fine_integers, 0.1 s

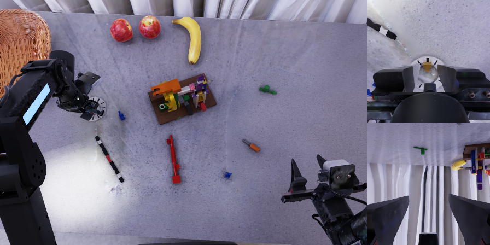R 257 -287 190, 91 8 -40, -9 100 0, 57. L 463 293 24, 1 1 -100, 44 90 1, 34. Camera 156 -5 766, 34 -1 -94, -3 -100 0
25659,-28711,19028,-939,19857,586,5729,46253,29346,2436,7112,30535,111,3444

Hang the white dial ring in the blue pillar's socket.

25661,-28697,19039,-942,19852,583,5627,46054,29258,1748,7130,30609,-57,3441
